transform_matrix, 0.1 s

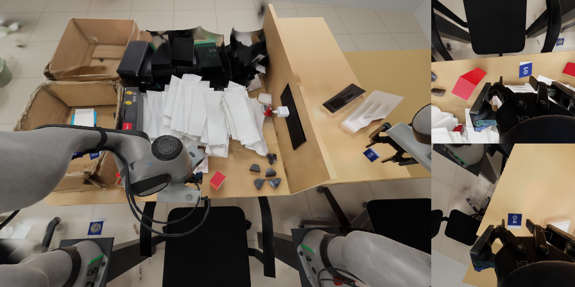R 311 -603 243, -2 1 -100, 87 50 -2, 61. L 266 70 72, -5 0 -100, 5 100 -1, 74. Camera 124 -26 793, 40 -4 -92, -4 -100 3
right matrix: -0.499 0.866 -0.023 0.311 0.866 0.499 0.007 -0.603 0.017 -0.017 -1.000 0.243; gripper: 0.061
left matrix: -0.998 0.053 -0.046 0.266 0.054 0.999 -0.003 0.070 0.046 -0.006 -0.999 0.072; gripper: 0.074

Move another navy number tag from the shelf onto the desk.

right matrix: -0.501 0.865 -0.023 0.311 0.866 0.501 0.006 -0.603 0.017 -0.018 -1.000 0.243
left matrix: -1.000 0.001 -0.012 0.264 0.001 1.000 -0.002 0.105 0.012 -0.002 -1.000 0.056
